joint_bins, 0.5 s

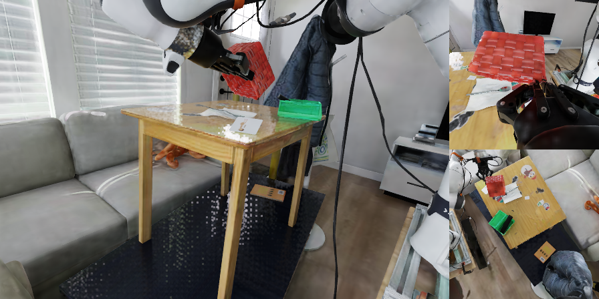R joints 22 39 34 -70 -56 42 -41, 478 205 139, -18 -92 -36, -98 16 8, 11. Camera 79 701 146, 64 -70 -32, -72 -69 7

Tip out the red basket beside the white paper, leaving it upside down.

131 130 125 122 89 159 89 0
